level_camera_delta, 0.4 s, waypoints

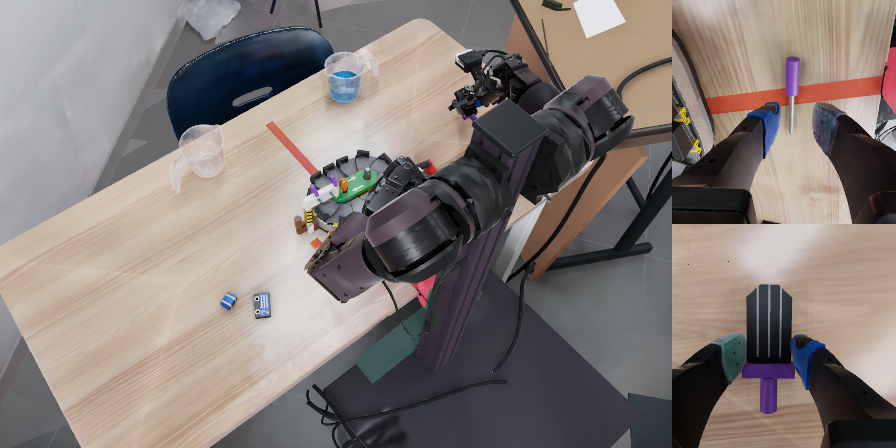R 295 1063 986, -23 89 38, 87 1 50, 30. L 131 1043 627, 7 100 3, 48 -1 -88, 22. Camera 1105, 0 85 53, 100 0 0

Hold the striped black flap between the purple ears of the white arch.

R499491496499501500470 L494497504505503500506
